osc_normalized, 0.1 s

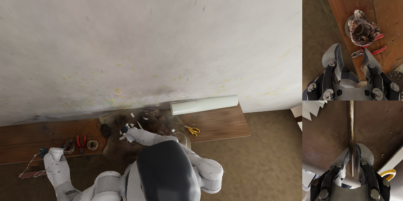R 326 174 12, 9 6 -99, 62 -79 0, 9. L 252 725 164, 24 34 -91, 94 -31 13, 42. Camera 66 23 1395, 40 -3 -91, -11 -99 -2

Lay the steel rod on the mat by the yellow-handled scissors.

[0.002, -0.003, -0.003, 0.000, 0.000, 0.000, 0.58, 0.000, 0.000, 0.000, 0.000, 0.000, 0.000, 0.34]
